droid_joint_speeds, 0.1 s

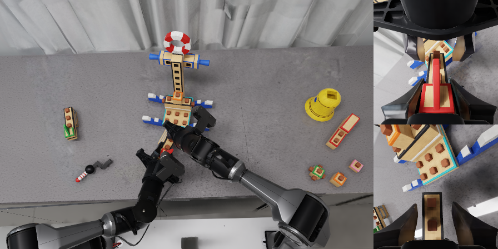R joints 52 95 -80 -17 42 98, 323 36 102, 52 34 -79, -44 -68 -59, 50. L joints -68 75 -38 87 50 -74, 279 72 99, 89 -20 -41, -43 -66 -61, 31. Camera -6 -8 888, 42 1 -91, -2 -100 -2

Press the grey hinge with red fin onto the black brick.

[-0.02, 0.05, 0.01, -0.01, -0.07, 0.00, 0.50, 0.00, 0.00, 0.00, 0.00, 0.00, 0.00, 1.00]
